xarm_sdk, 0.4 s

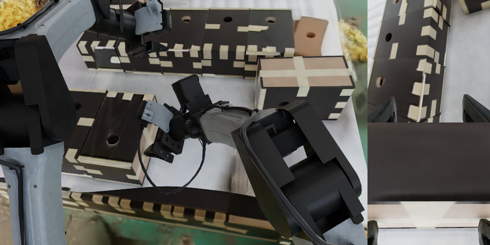R 404 233 64, 0 80 -61, 100 3 4, 89. L 596 230 232, 54 -55 -63, -82 -20 -53, 60. Camera 59 3 659, 55 22 -81, 22 -97 -11
right.set_servo_cartesian([404.3, 232.9, 63.5, 176.4, -52.6, 94.3])
right.set_gripper_position(770)
left.set_servo_cartesian([596.1, 230.3, 232.5, -140.1, -34.2, -101.6])
left.set_gripper_position(518)

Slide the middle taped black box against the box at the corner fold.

right.set_servo_cartesian([388.3, 251.2, 64.4, 179.3, -53.8, 94.4])
right.set_gripper_position(780)
left.set_servo_cartesian([609.2, 216.8, 203.9, -137.4, -31.2, -101.3])
left.set_gripper_position(662)
